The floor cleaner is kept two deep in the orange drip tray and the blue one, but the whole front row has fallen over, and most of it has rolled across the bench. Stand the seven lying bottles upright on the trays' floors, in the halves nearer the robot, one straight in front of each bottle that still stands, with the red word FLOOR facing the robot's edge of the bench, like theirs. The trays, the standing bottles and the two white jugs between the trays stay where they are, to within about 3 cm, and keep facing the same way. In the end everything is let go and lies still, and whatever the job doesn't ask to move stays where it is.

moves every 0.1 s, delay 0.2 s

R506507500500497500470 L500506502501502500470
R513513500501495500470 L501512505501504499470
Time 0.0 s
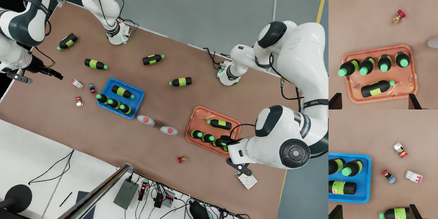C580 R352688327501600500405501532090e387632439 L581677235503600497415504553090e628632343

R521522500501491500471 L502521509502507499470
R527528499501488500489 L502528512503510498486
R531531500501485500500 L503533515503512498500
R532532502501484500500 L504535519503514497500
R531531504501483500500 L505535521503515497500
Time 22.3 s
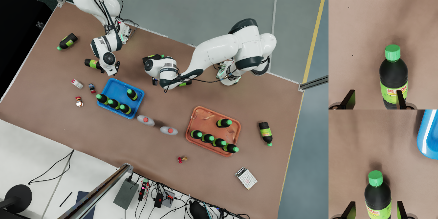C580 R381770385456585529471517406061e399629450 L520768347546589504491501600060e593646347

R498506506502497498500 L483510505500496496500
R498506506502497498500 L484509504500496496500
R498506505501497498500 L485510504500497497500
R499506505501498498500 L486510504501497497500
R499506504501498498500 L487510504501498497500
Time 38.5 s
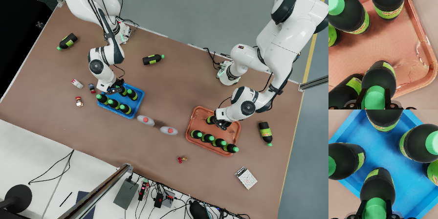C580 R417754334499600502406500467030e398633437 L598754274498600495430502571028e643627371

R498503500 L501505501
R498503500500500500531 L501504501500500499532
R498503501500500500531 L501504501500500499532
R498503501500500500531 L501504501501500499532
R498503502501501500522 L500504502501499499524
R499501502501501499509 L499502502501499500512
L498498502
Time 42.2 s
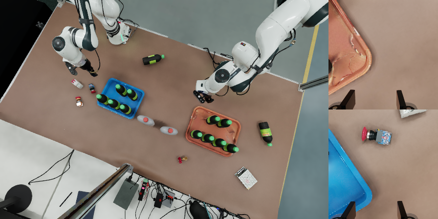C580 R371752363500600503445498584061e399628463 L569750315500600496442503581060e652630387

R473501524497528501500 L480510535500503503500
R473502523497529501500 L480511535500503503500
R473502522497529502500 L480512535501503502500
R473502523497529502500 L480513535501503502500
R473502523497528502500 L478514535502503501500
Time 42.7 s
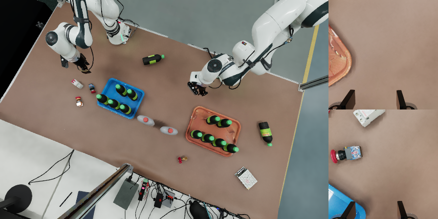C580 R360754370500600502479498598061e400628466 L561751327499600495445504584060e652631388

R472501523497528502500 L477515535502503501500
R472501523497528502500 L476517535503503501500
R472501523498528502500 L474517535503503501500
R472502523498528502500 L473516535504503501500
R472502522498528502500 L471515536504503500500
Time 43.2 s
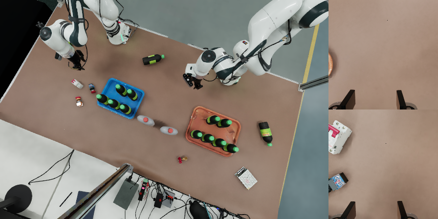C580 R349756378500600502515498599061e400628466 L554754339498600493449505586060e651630387

R471502522498528503500 L471514536504503500500
R471503522499529503500 L470514537504503500500
R471504522499528503500 L471515537504503500500
R470504522500528502500 L471515537504503500500
R469506522500528502500 L472515536504504500500
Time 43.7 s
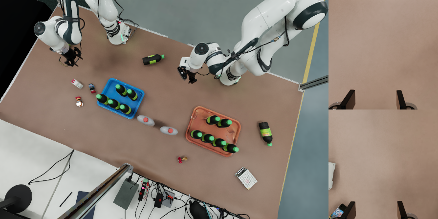C580 R338758386500600501550499587061e401628466 L546757351497600493453505588060e646629385

R468507522500528502500 L472515536503504500500
R467509522501527502500 L472515535503504499500
R467510522501527502500 L472515534503504499500
R466510521502527502500 L472515534503504499500
R464509521502527502500 L471516534503504499500
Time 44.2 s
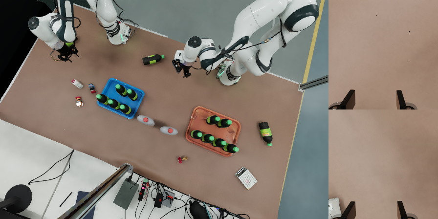C580 R327760394500600501578500563061e400628464 L537760364496600495457503590060e639628381

R463508520502527502500 L471516534502504499500
R461507520502527502500 L471516534503504499500
R460507520502527502500 L471515533503503499500
R460508520503527502500 L472515532503503499500
R459509520503527502500 L472515531503503499500
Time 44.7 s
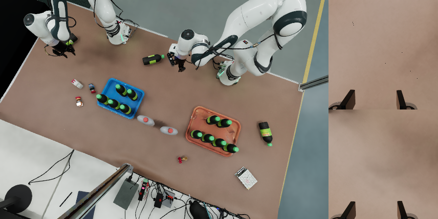C580 R317763402500600501595499531061e395628461 L529763377496600494462504592060e629628376

R459509520503527502500 L472515532504503500500
R458509521502527501500 L472515532504503499500
R458509521502527501500 L473515533504503499500
R457509522502527501500 L473515535504503499500
R457509522503527501500 L474516537504503498500
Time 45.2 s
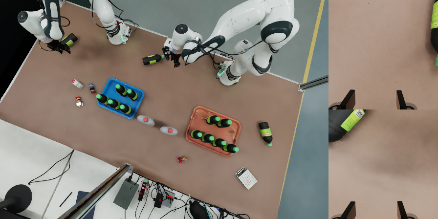C580 R305765411501600503600499495061e388629458 L520765387496600494465504594060e618630370

R456510523503526501500 L474516537503504498500
R455510524503526501500 L474516535503503498500
R454510525503526501500 L474516534502503498500
R454510525503526501500 L474516533502503497500
R465508518503518501500 L480514524502502497500
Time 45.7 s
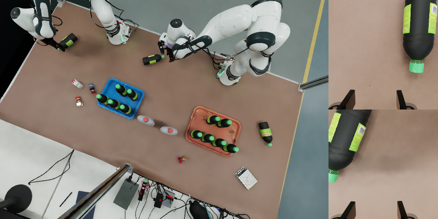C580 R291768419503600503591499460061e379630456 L512768400494600496469502595060e606634364

R468508516503516501500 L482514521502502497500
R471506514503515501500 L484513516
R472505514502515501500 L485512514
R478503511502510500500 L489511511
R480503510502507500500 L490510510
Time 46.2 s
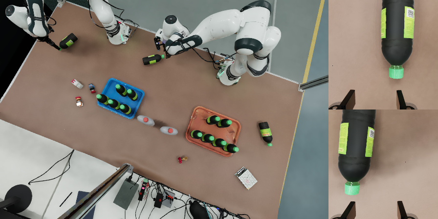C580 R281771426503600503578499437061e370633454 L506770409495600497471501596060e598639363

R483503508502506500500 L491510508
R484502507502506500500 L491509508500501499500
R486502507502505500500 L492509507
R486502507501504499500 L492510507
R487502507501503499500 L493510507
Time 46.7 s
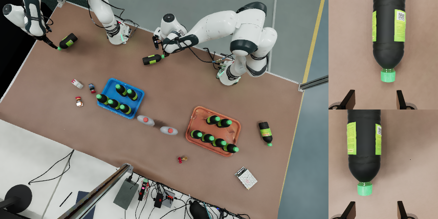C580 R275772430503600503571500430061e366634453 L503771412495600498471501596060e594641363

R487502507 L492510507
R488501505 L492510507
R491501503 L494509505
R494500501 L495509503
R496500500 L496509501
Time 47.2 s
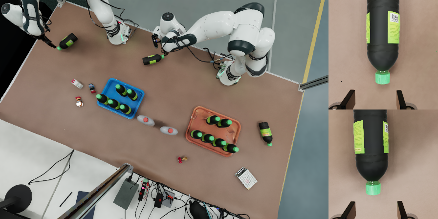C580 R272773432503600503569500428061e364635453 L502772415495600498472501596060e592643363

R497499500 L497508500
R497499500 L497508500
R497499500 L497508500
R497499500 L497507501
R498500500 L498506501
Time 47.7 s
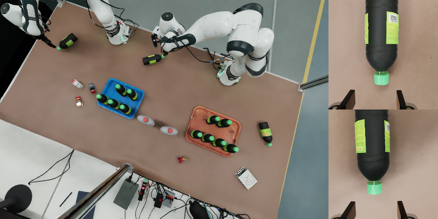C580 R271773432503600504569500428061e363636453 L501772415495600498472501596060e591643363

L499503501
hold
hold
L500497499
L501498499
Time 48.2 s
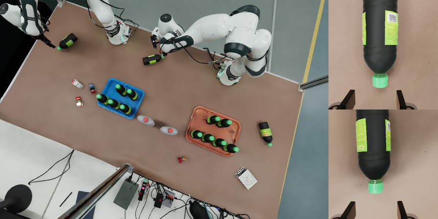C580 R270773432504600504569500428061e362636452 L501774415497600498472501596060e589645363

L501498499
L501498499
L501498499
L501498499
L501498499
L501498499
L501498499
L501498499
L501498499
L501498498
L501498498
L501499499
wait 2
L502501499
L502501499
R500508502 L502509500
R500516503 L503517501
R500528505 L502528502
R500540506500499501500 L500538505
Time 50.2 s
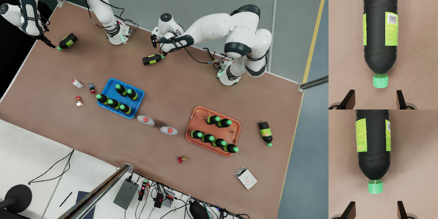C580 R270773432504600504569500428061e362636452 L501774415497600497472502596060e589645363

R499546505 L498544508
R499548504 L497548510503501499500
R499542502 L496545510504501499500
R499536501 L494540510504500499500
R499527500 L492533509504500500500
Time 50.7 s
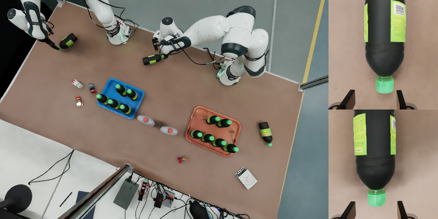C580 R271785435504600505570501428061e356639450 L502784414496600494473504596060e586648364

R499521500 L491527509503500500500
R498514499e493507491 L490519509503500500500
R498509498e495505492 L490514509
R497506498 L490511509503500500500
R498505496 L491511508
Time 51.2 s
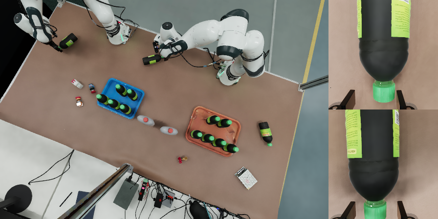C580 R271792435505600505570500428061e351643448 L503792414497600495473504596060e582652364

R498505496 L492511508
R498505497 L493511507
R498506498 L495510506
R499505499 L497506504
R500504500500499500460 L498502502501500500460
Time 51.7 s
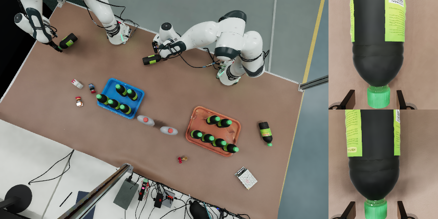C580 R271793435504600504570500428061e351643447 L501793415497600497473502596060e580654364

R500501500500499500460 L500498500500500501460
R500499500500500500460 L500496498499500501460
R500498500500500500460 L502495498499500500460
R500498500500500500472 L502496498499500500471
R500498500500500500472 L502496498499500500471
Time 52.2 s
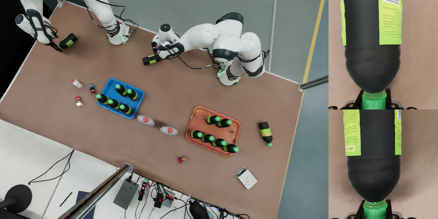C580 R271794435504600504570501429029e350644447 L500795417497600499473501596029e578656363

R500498500500500500472 L502496498499500500471
L502496498
L502496498
L502496498
L502496498
R501490500 L501486498
R501482501 L501477498
R503471503 L499465498
R505461504 L499456499
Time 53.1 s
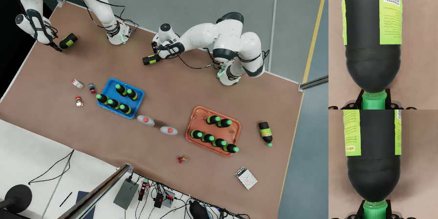C580 R270794435503600504570501429029e351643447 L500794416497600497473502596029e579655363

R509453506 L498450499
R512449508 L497448497
R516450511 L496449496
R520451514 L494450496503501499490
R522454516 L492452497503501498490
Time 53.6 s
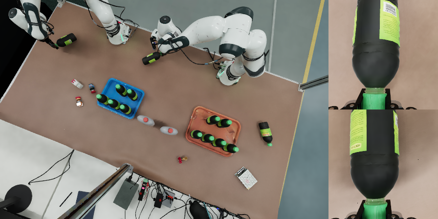C580 R270783435503600503569500428028e357639450 L498779416496600495471503596028e585648364

R523455517 L491453498503501497490
R522456516 L492458499504502494490
R520457515501500501490 L492463501506502491490
R517460512498500504490 L492469502507502489490
R514464511496500506490 L491472502508501488490
